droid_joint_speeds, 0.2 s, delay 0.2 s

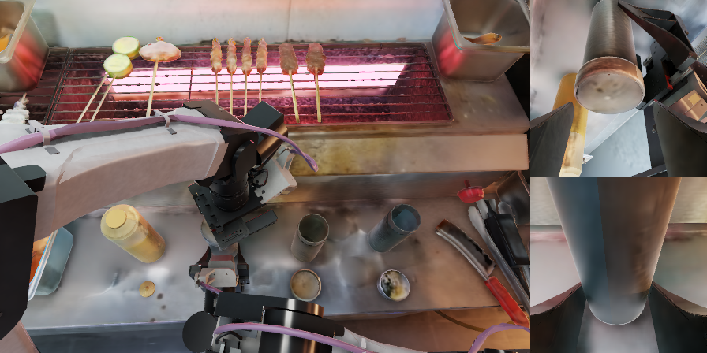R joints 79 167 71 86 79 10, 243 86 27, 100 0 -4, 0 -100 0, 57. L joints -42 114 76 -53 0 20, 246 85 164, -2 1 -100, -88 -48 1, 75. Camera 59 9 708, 46 -2 -89, -2 -100 1

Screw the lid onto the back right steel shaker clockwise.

[0.00, 0.00, 0.00, 0.00, 0.00, 0.00, 0.49, -0.02, 0.06, -0.17, 0.26, -0.01, 0.33, 0.14]
